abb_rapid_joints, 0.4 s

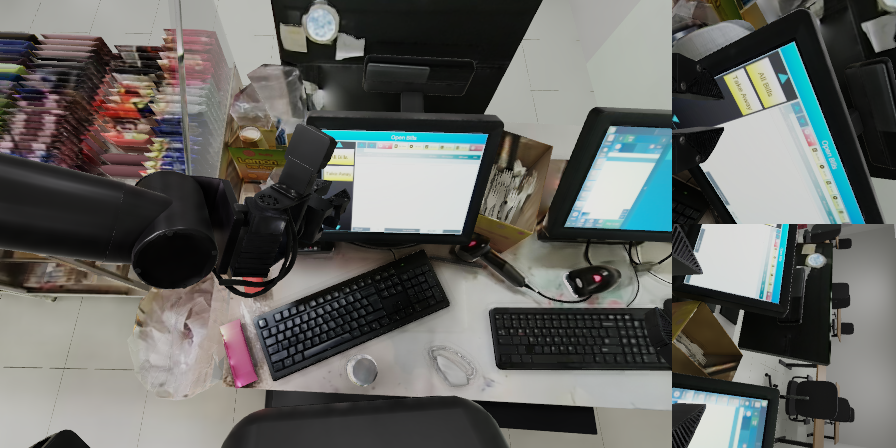R joints 41 -11 -74 -138 -41 35 63, 268 -453 391, 90 35 -28, 36 -93 -1, 103. L joints 49 145 39 -137 131 -7 41, 436 24 311, 58 -33 -75, -50 -87 0, 25. Camera 163 11 895, 35 1 -94, 3 -100 0
T_ROB_R: MoveAbsJ [41.3,-11.1,-73.5,-137.8,-40.8,34.7,62.6], vmax, fine, tool0;
T_ROB_R: g_MoveTo 103.0;
T_ROB_L: MoveAbsJ [48.5,145.4,39.3,-136.6,131.4,-7.5,41.5], vmax, fine, tool0;
T_ROB_L: g_MoveTo 25.2;

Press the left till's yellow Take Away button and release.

T_ROB_L: MoveAbsJ [41.8,141.4,41.5,-143.9,135.5,-5.5,44.0], vmax, fine, tool0;
T_ROB_L: g_MoveTo 69.7;
